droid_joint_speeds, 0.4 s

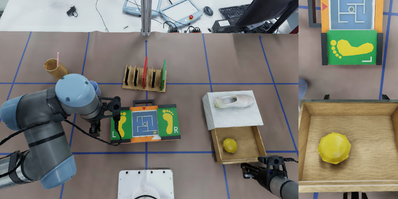R joints -20 -128 125 -49 59 103, 132 -478 54, 29 1 -96, 4 -100 0, 27. L joints -29 -120 -122 -64 -108 19, 334 193 196, -1 11 -99, -100 -5 0, 88. Camera 191 -3 820, 35 -2 -94, -2 -100 2

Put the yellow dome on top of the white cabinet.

[-0.05, -0.31, 0.35, -0.06, 0.01, 0.08, 0.62, 0.00, 0.00, 0.00, 0.00, 0.00, 0.00, 0.00]
